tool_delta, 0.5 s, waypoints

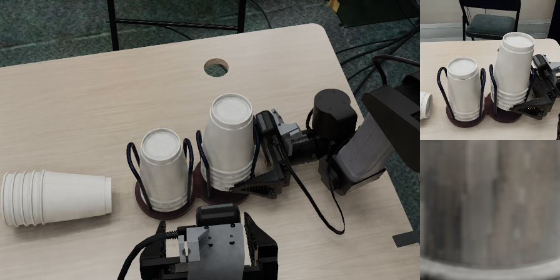R 35 768 465, -97 5 -24, -25 -1 97, 87. L -5 557 254, -9 28 96, 100 -1 9, 94. Camera 819, 0 83 56, 100 0 0

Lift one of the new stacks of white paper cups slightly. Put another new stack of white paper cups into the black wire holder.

R496502502500500498497 L500500500500500499501
